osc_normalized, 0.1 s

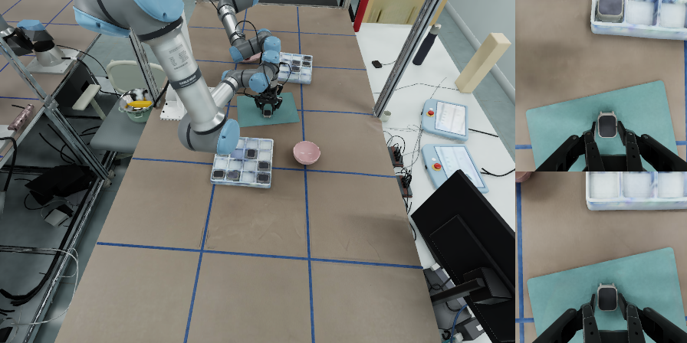R 412 -63 25, 0 0 -100, -100 2 0, 47. L 416 44 25, 0 0 -100, 100 -3 0, 47. Camera 408 -1126 995, -2 57 -82, 100 6 2

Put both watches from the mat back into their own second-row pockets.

[0.000, 0.000, 0.000, 0.000, 0.000, 0.000, 0.87, 0.000, 0.000, 0.000, 0.000, 0.000, 0.000, 0.87]
